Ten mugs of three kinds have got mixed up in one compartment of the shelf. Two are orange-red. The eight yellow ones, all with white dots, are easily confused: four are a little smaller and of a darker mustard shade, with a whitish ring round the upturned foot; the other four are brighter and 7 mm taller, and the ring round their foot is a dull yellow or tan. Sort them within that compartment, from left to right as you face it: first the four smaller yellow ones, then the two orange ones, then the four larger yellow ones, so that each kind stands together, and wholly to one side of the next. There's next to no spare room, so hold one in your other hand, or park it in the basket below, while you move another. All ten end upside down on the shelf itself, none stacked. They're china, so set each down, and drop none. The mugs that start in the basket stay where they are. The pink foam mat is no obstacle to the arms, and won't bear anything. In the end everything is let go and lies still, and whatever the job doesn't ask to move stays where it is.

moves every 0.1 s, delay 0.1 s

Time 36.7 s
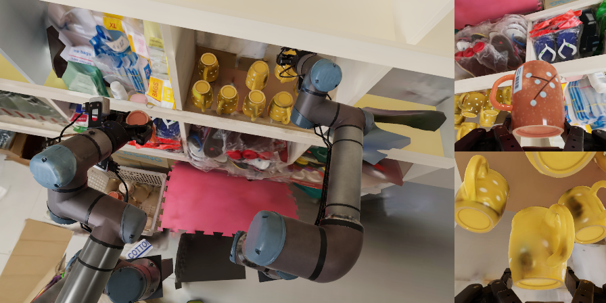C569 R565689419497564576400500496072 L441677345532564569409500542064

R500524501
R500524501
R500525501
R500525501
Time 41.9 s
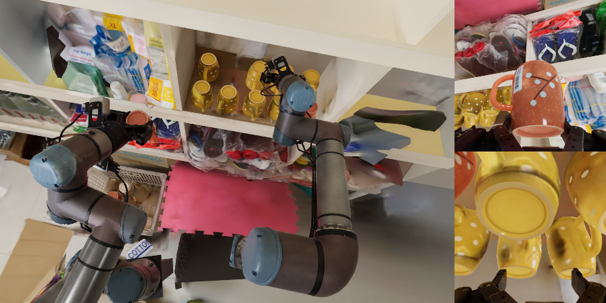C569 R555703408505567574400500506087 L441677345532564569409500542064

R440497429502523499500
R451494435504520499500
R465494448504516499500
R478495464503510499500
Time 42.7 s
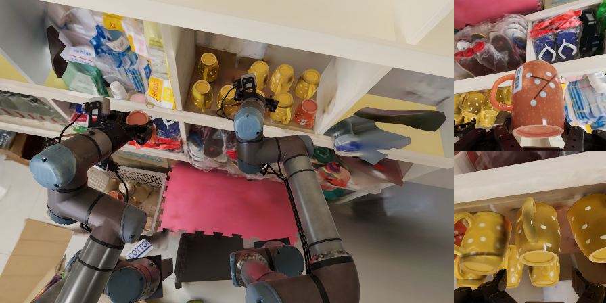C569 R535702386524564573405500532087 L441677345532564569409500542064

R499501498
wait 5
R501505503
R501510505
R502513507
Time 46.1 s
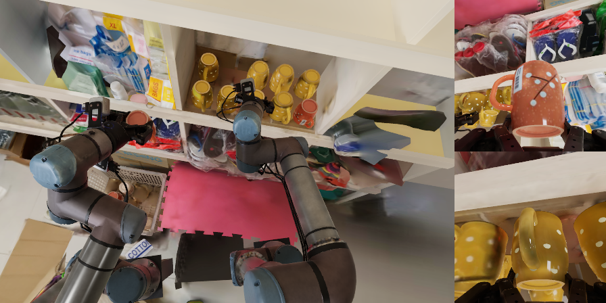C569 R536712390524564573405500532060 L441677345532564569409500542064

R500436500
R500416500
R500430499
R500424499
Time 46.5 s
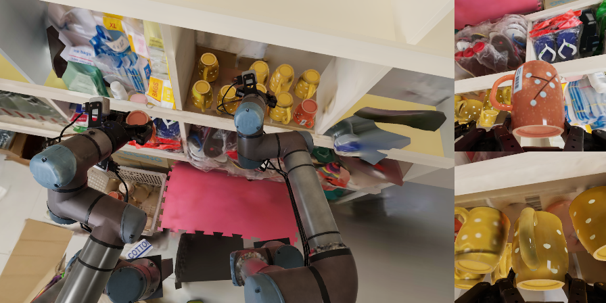C569 R536700390524565572405500532060 L441677345532564569409500542064

R500444498
R500460499
R500475499
R500486499
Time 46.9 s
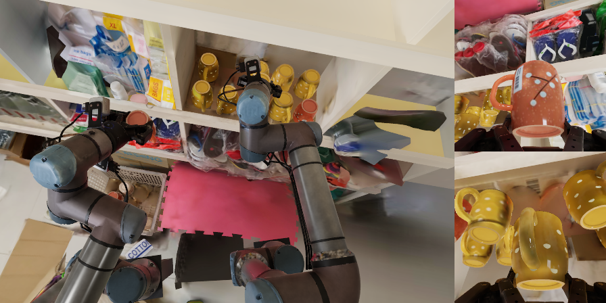C569 R536686390524565572405500532060 L441677345532564569409500542064

R500491499
R500494499
R500496499
R500498499
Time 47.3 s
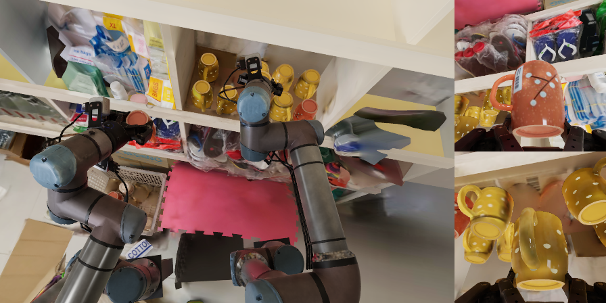C569 R536684390524565572405500532060 L441677345532564569409500542064

hold
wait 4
R497499509
R486495530500501500490
R471492560500503500490
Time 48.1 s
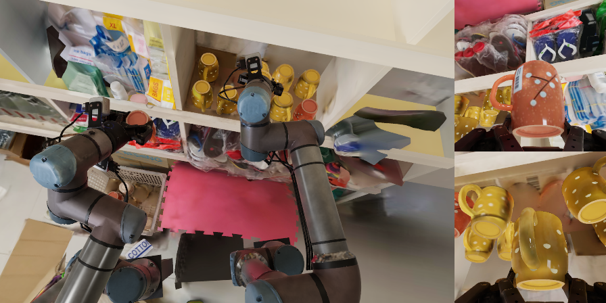C569 R536683390524564573405500532060 L441677345532564569409500542064

R455493586500504500490
R441498602500505500490
R436505602500504500490
R443509585500504500490
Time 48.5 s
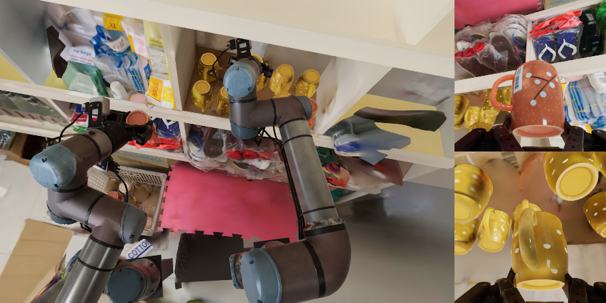C569 R527681408526564572406500535060 L441677345532564569409500542064

R459509558
R474507535
R486504518
R493502509
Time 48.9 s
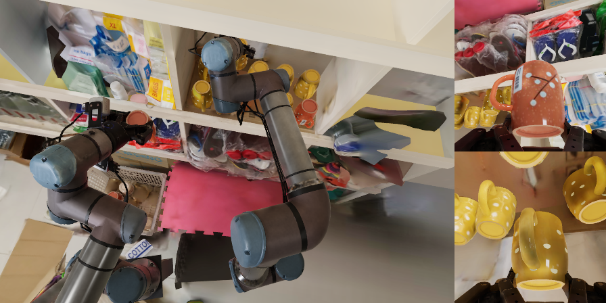C569 R516683425528564571407500537060 L441677345532564569409500542064

R497501504
R499501502
hold
hold
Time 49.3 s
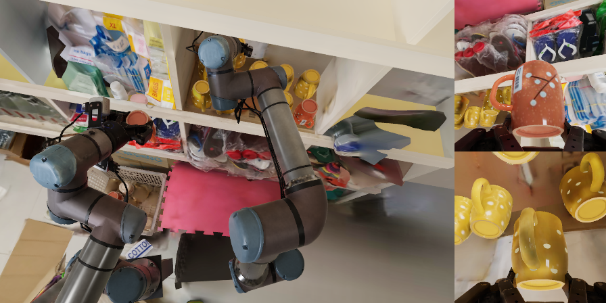C569 R515683426528564571407500537060 L441677345532564569409500542064

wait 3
R500506500
R501512500
R501512500
R501515500
R500517500
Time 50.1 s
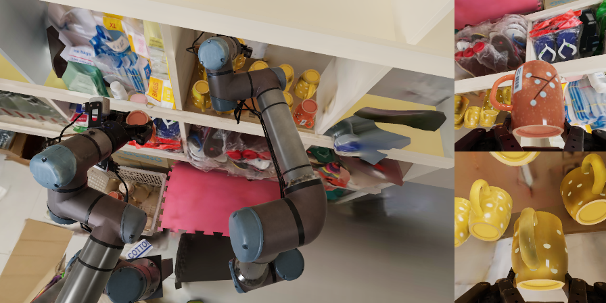C569 R515685426529564571407500537060 L441677345532564569409500542064

R500520500
R500522500
R500524500
R500525500
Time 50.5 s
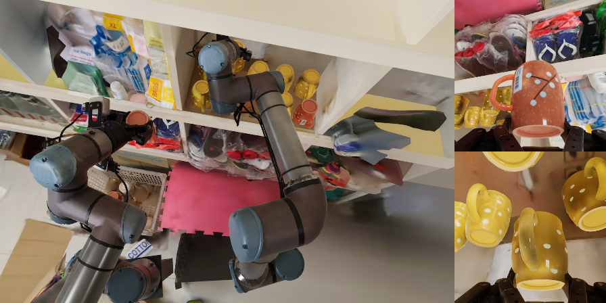C569 R515690426529564571407500537060 L441677345532564569409500542064

R500525500
R500526500
R500526500
R500526500
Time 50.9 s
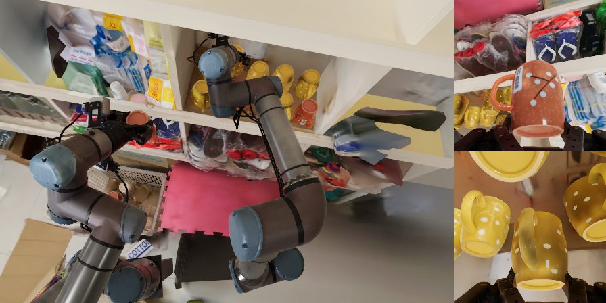C569 R515696426529564571407500537060 L441677345532564569409500542064

R500525500
R500525500
R500525500
R500525500
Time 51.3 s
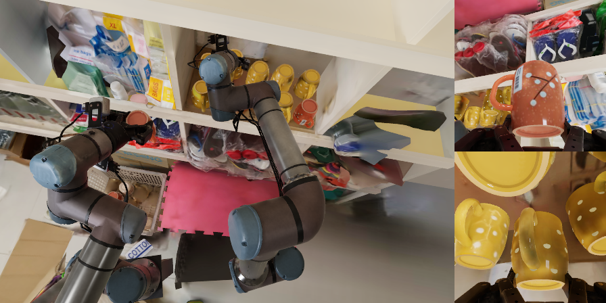C569 R515701426529564571407500537060 L441677345532564569409500542064

R500525500
R500525500
R500520500
R500517500
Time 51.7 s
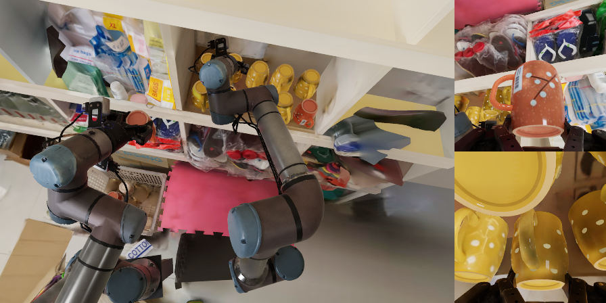C569 R515707426529564571407500537060 L441677345532564569409500542064

R500514500
R500511500
R500509500
R500506500500499500528
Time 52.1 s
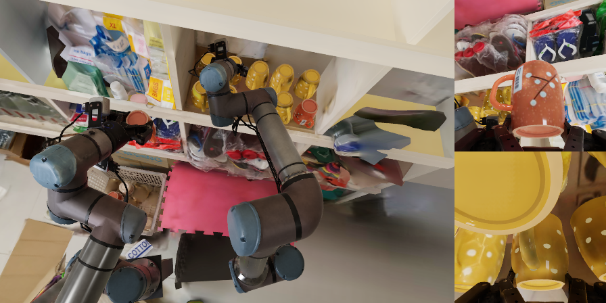C569 R515710426529564571407500537060 L441677345532564569409500542064

R500504500500499500528
R500503500500499500528
R501502500500500500528
R501501500500500500527
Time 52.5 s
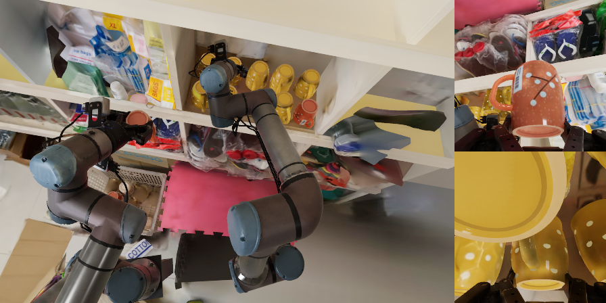C569 R515711426528564571407500537074 L441677345532564569409500542064

R501501500500500500513
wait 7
R499494497
R498488495
R495474489
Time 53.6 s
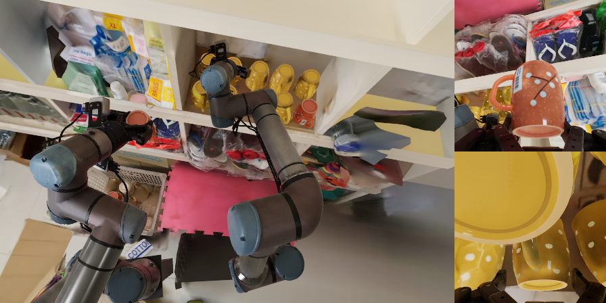C569 R516712426528564571407500537087 L441677345532564569409500542064

R493462484
R494466486
R496474489
R497484493
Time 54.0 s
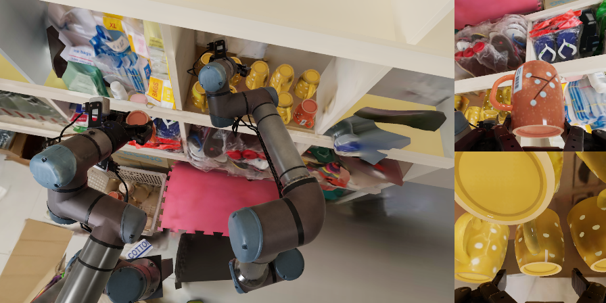C569 R514705423528564571407500537087 L441677345532564569409500542064

R498491496
R499495498
R499497499
R500498500
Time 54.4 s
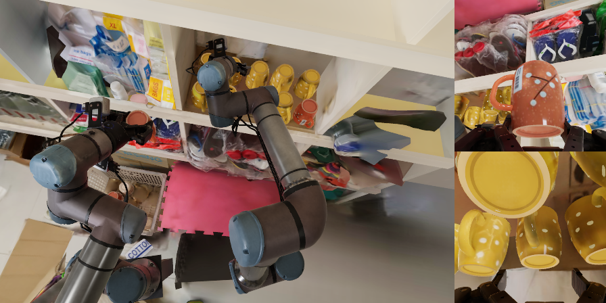C569 R514702422528564571407500537087 L441677345532564569409500542064

hold
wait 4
R519499495499504500500
R567496478499515500500
R628495450499529500500
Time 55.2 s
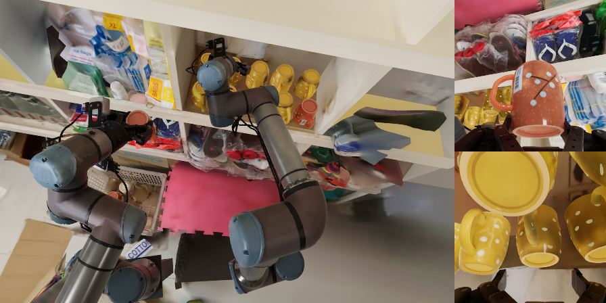C569 R515702422529564571407500538087 L441677345532564569409500542064

R619496452499527500500
R594498460499521500500
R618499437499528500500
R590501449500522500500
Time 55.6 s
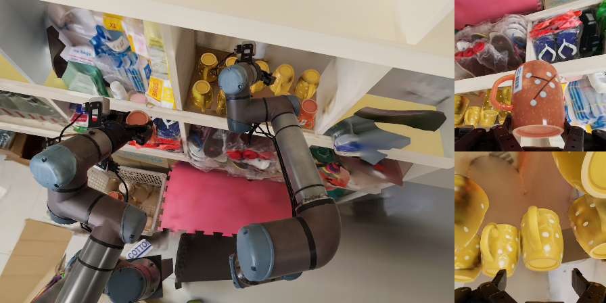C569 R541700411543565563417500556087 L441677345532564569409500542064

R622503420500531500500
R595504434500525500500
R604506418500529500500
R588507425500525499500
